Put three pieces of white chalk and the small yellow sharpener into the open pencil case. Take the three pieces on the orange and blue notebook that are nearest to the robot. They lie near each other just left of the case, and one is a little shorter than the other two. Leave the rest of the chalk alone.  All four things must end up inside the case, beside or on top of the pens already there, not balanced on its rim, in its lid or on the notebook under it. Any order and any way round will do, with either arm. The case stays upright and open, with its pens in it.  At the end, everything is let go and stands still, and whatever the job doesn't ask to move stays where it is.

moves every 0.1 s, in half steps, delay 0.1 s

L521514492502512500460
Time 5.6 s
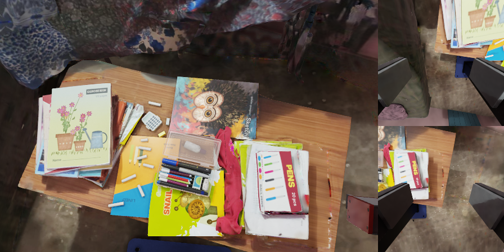C571 R577663264505596527599498489078e574655215 L364669292500600500599500488078e358649247

L541530486504524500460
L570552473504540498469
L593568465506554497489
L603574460506558497500
L602576458504558498500
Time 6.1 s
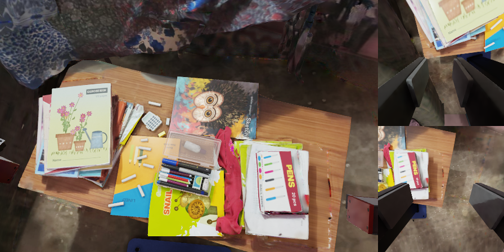C571 R577663264505596527599498489078e574655215 L381681288502600505589500455031e359655240

L600576458504560496500
L600576458504560496500
L600576458504558496500e511516469
L602576458504558496500e516514474
L602574458503558494500
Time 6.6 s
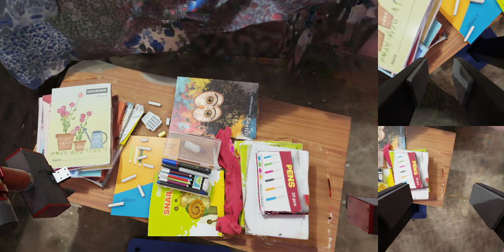C571 R577663264505596527599498489078e574655215 L409701278510599507552500415031e360660231

L599572460501558494500
L573556469500544496500
L552538479502530496500e531506485
L527518489502514498500e524506482
L509506493
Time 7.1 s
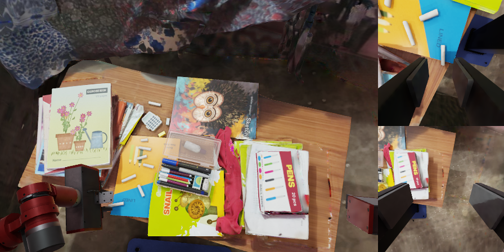C571 R577663264505596527599498489078e574655215 L430715270517598503514501401031e365662229

hold
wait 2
L506518499498498500492
L514536501498498500492
L514552501
L510562501500498500500e522508474
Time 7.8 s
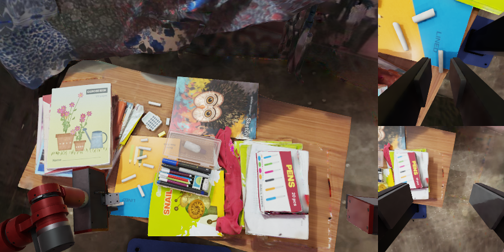C571 R577663264505596527599498489078e574655215 L432722270517598503515500401023e367662227

L504546500e519508472
L503526494
L500510498500500500484
L500502500500500500484
hold
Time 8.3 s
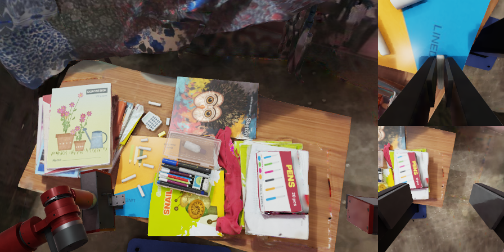C571 R577663264505596527599498489078e574655215 L433729270517598503516500401008e370663224

hold
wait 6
L500484500500500500495
L502468500500500500495
L532452519504508500495
L560444536510516497506
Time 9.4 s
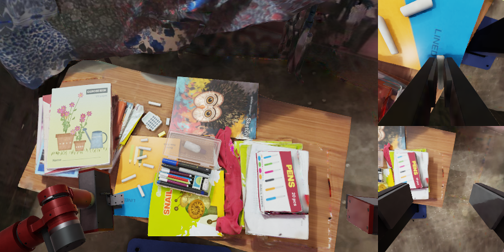C571 R577663264505596527599498489078e574655215 L435723272517599503513501401007e373661227

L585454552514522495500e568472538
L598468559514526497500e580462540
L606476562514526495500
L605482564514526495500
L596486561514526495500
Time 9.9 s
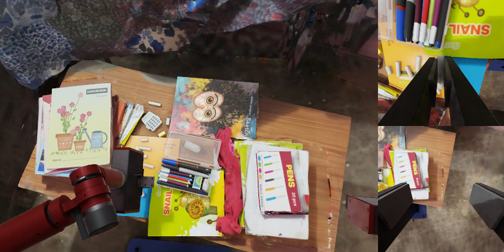C571 R577663264505596527599498489078e574655215 L457716285522597510492512401007e388653236

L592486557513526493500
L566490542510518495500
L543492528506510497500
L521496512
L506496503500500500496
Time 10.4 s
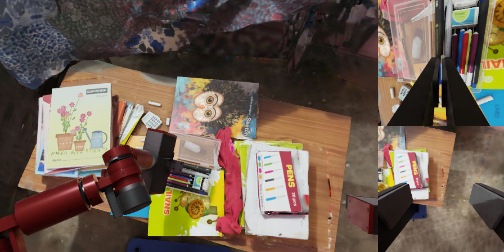C571 R577663264505596527599498489078e574655215 L475714296529595514476521405002e400639246

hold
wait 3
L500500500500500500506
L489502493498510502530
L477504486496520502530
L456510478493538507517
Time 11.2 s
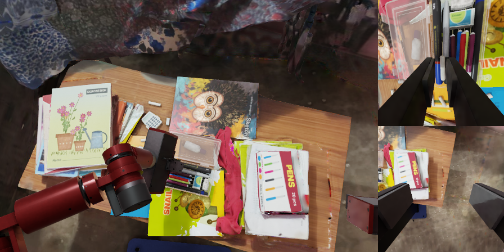C571 R577663264505596527599498489078e574655215 L474714295528595511471519406022e400639247

L439514470491552509500
L431512469491556511500
L424514465491560515500
L428512467493558515500
L433512468495556513500
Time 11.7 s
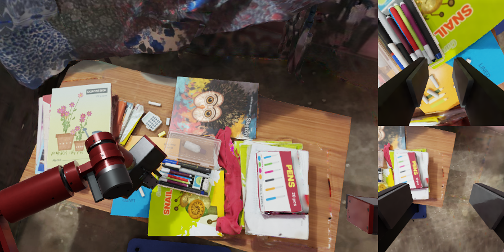C571 R577663264505596527599498489078e574655215 L456718284517598488424505436031e392640250

L450510477497542510500e493512491
L466508485499526508500e501514486
L491504489498512502500
hold
hold
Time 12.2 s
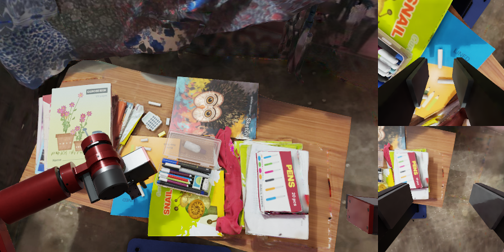C571 R577663264505596527599498489078e574655215 L448719281508598484411500454031e390642250

hold
L501514494500502500492
L503528490502502500492
L503538490
L501544492
L502532496
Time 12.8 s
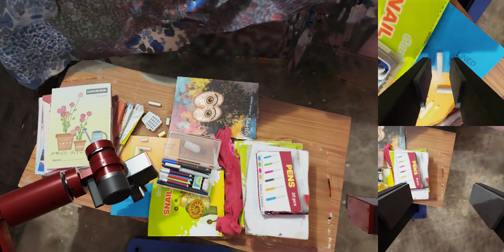C571 R577663264505596527599498489078e574655215 L449726279508599485411501455023e391643248

L500518498e515498490
L500508500500502500484e511500491
L504502496498500500484
hold
hold
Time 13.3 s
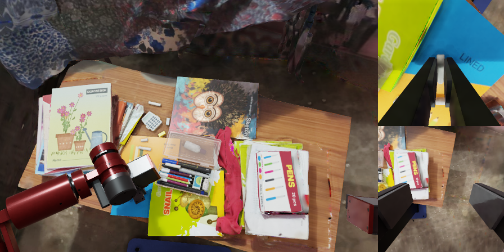C571 R577663264505596527599498489078e574655215 L449729279508599485411500455008e393642247

hold
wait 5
L500482500500500498495
L500462500500500498495
L531446511501478492495
L564432520502458484506
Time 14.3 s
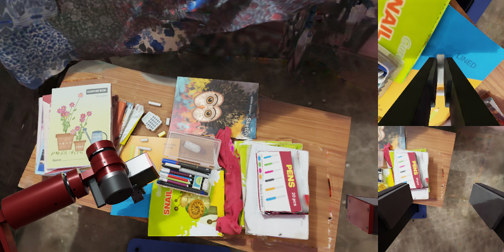C571 R577663264505596527599498489078e574655215 L451722280511598486414502448007e393644246

L587448524506446477500
L597470529510438475500
L599484525512438477500
L601490524514438477500
L586508518512448483500
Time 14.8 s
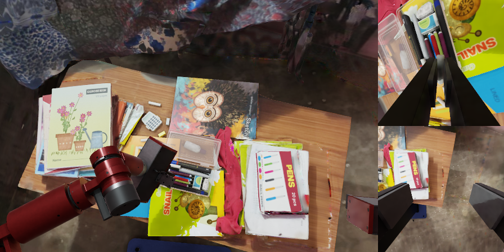C571 R577663264505596527599498489078e574655215 L476713289535593510460525412007e398645240

L570522513511460487500e535488485
L539524504507480493500e516490500
L508522499
L498512500500500500514
L500504500500500500510
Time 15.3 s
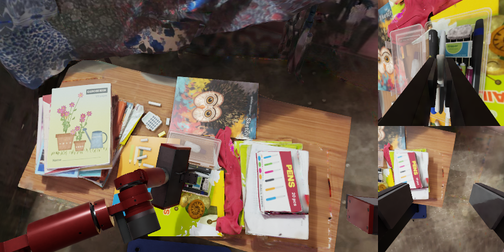C571 R577663264505596527599498489078e574655215 L485718290537590521477531408016e403644237

hold
hold
hold
hold
L494482501498498502500
L490466501498496504500
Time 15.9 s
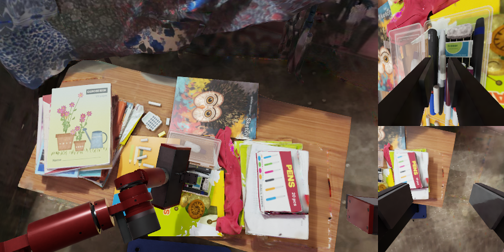C571 R577663264505596527599498489078e574655215 L485718290537591521477531408017e403644237

L444476499491478515500
L399490498485462528500
L383506497481458532514
L377516498477458532514
L379522498475460531500e481486536
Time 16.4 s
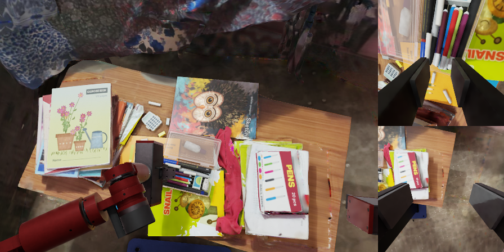C571 R577663264505596527599498489078e574655215 L459716289507599513503513401031e401644238

L385522499475464529500e478480544
L412516506482476522500
L444510503489484511500
L474504501494492505500
L492502501
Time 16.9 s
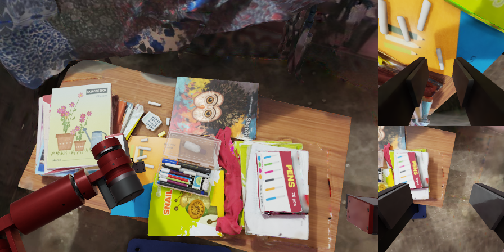C571 R577663264505596527599498489078e574655215 L441720289490600498522500402031e398642244

hold
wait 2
L500514500500500500491
L500528500500500500491
L500538500
L500542500
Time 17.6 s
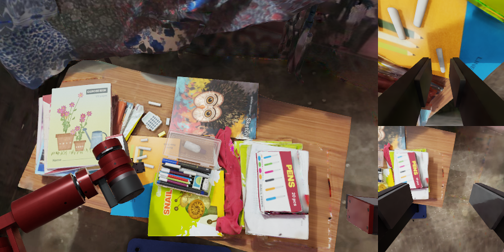C571 R577663264505596527599498489078e574655215 L440725289490600498522500403022e399640245

L498530500
L498516500
L500506500500500502485e501490512
L500502500500500502485e499492510
L496500502
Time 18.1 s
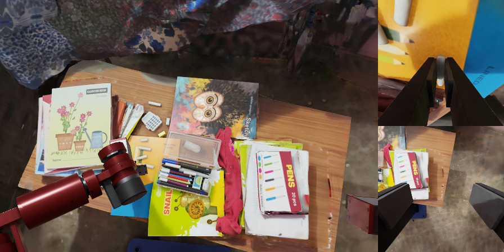C571 R577663264505596527599498489078e574655215 L440730289489599498522500403008e400638247

hold
hold
hold
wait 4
L502480502500500500495
L502460502500500500495
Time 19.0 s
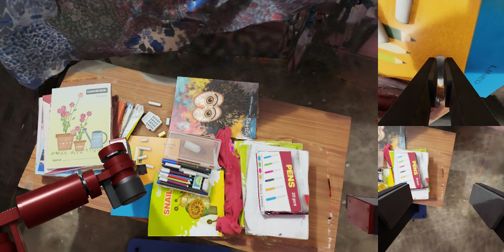C571 R577663264505596527599498489078e574655215 L440729289489599498522500403008e400638247

L539440506509516493495
L573428509519530488506
L603448510526544481500
L626470514530554477500
L611498509524548480500
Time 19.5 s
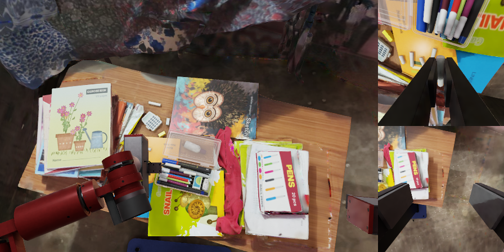C571 R577663264505596527599498489078e574655215 L461714293505598518493518402007e401641244

L591518507518540482500
L547524504509522491500
L510522499502506498500e513502485
L500510500500502500514e508506483
L502504496500500500510
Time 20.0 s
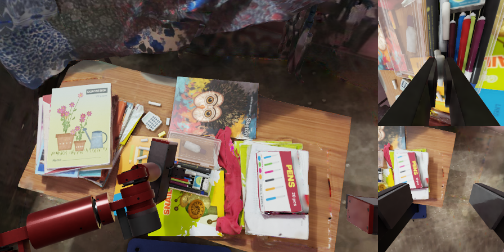C571 R577663264505596527599498489078e574655215 L473718294516596524477527406015e404640241

hold
hold
hold
hold
L500482504498496498500
L499464508495492494500
